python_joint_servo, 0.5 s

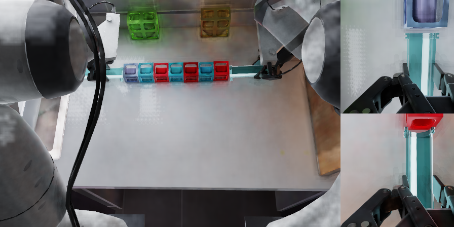R joints 4 21 -6 -134 44 144 48, 495 -190 30, -1 38 -92, 100 2 0, 37. L joints -4 21 10 -136 -27 154 -63, 493 274 24, 0 -14 -99, -100 -1 0, 38. Camera -2 2 912, 37 7 -92, 2 -100 -7
right.servo_j([0.070, 0.368, -0.101, -2.331, 0.772, 2.515, 0.830])
right.gripper.move(0.037)
left.servo_j([-0.077, 0.362, 0.170, -2.367, -0.463, 2.687, -1.092])
left.gripper.move(0.038)

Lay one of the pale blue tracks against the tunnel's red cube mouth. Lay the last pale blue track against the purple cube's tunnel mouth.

right.servo_j([0.073, 0.374, -0.094, -2.330, 0.777, 2.523, 0.836])
right.gripper.move(0.000)
left.servo_j([-0.076, 0.360, 0.157, -2.378, -0.477, 2.698, -1.076])
left.gripper.move(0.000)
